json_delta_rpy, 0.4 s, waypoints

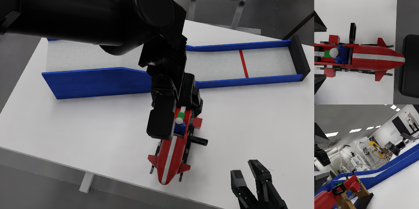R 378 -116 184, 83 56 -6, -36 43 -83, 45. L 464 65 192, 3 -14 -99, -13 98 -15, 68. Camera 151 7 853, 42 15 -90, 33 -94 0

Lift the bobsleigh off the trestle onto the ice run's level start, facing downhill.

{"right": {"position": {"x": -2.8, "y": -53.0, "z": 44.7}, "rotation": {"roll": 17.2, "pitch": 22.7, "yaw": -10.9}, "grip": 0.43}, "left": {"position": {"x": -2.9, "y": -7.2, "z": -13.3}, "rotation": {"roll": 8.3, "pitch": 1.8, "yaw": -3.8}, "grip": 0.65}}
